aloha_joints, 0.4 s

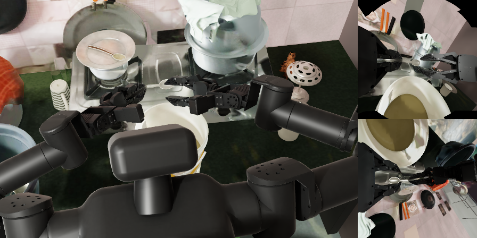R joints -60 -74 69 -124 -11 8 18, 516 -97 310, 59 70 -41, 57 1 82, 40. L joints -53 47 -67 -126 -3 40 -11, 548 -11 290, 73 -61 -30, -49 -16 -86, 10. Camera -350 14 1227, 63 -10 -77, -16 -99 0
[-0.930, 0.815, -1.167, -2.206, -0.057, 0.697, -0.189, 0.09, -1.047, -1.293, 1.197, -2.162, -0.185, 0.138, 0.309, 0.37]

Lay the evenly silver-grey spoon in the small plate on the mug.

[-0.930, 0.815, -1.167, -2.206, -0.057, 0.697, -0.189, 0.00, -1.061, -1.144, 1.215, -2.052, -0.129, 0.163, 0.323, 0.37]
